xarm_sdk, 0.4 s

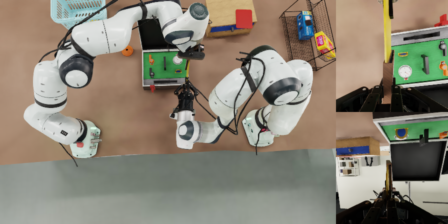R 208 -95 231, 99 -12 0, 12 99 3, 4. L 346 -119 251, 6 -1 -100, 16 99 0, 17. Camera -156 16 1217, 20 0 -98, -6 -100 -1
right.set_servo_cartesian([207.7, -95.2, 230.8, 83.4, 88.4, 76.7])
right.set_gripper_position(39)
left.set_servo_cartesian([345.5, -118.5, 251.2, 179.8, 3.7, 171.0])
left.set_gripper_position(161)

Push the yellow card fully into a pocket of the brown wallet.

right.set_servo_cartesian([227.0, -101.5, 224.1, 87.3, 86.2, 79.7])
right.set_gripper_position(0)
left.set_servo_cartesian([343.8, -120.6, 251.0, 179.9, 3.9, 170.9])
left.set_gripper_position(3)
